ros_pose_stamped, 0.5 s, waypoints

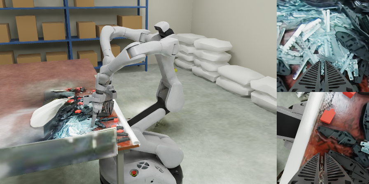R 240 -52 15, 0 -1 -100, 96 29 0, 12. L 396 100 19, 25 -5 -97, -18 -98 0, 11. Base. Camera 638 1672 828, -32 -88 -34, -94 34 0
right_pose: {position: {x: 0.2404, y: -0.0523, z: 0.0148}, orientation: {x: 0.595, y: 0.804, z: -0.003, w: 0.001}}
right_gripper: {position: 0.0120}
left_pose: {position: {x: 0.3961, y: 0.1003, z: 0.0188}, orientation: {x: 0.988, y: -0.090, z: 0.126, w: 0.013}}
left_gripper: {position: 0.0108}
base: {forward: 0.0000, left: 0.0000, turn_left: 0.000}

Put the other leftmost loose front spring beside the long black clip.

right_pose: {position: {x: 0.2407, y: -0.0523, z: 0.0148}, orientation: {x: 0.594, y: 0.804, z: -0.003, w: 0.001}}
right_gripper: {position: 0.0000}
left_pose: {position: {x: 0.3950, y: 0.1016, z: 0.0178}, orientation: {x: 0.988, y: -0.088, z: 0.124, w: 0.013}}
left_gripper: {position: 0.0000}
base: {forward: 0.0000, left: 0.0001, turn_left: 0.000}
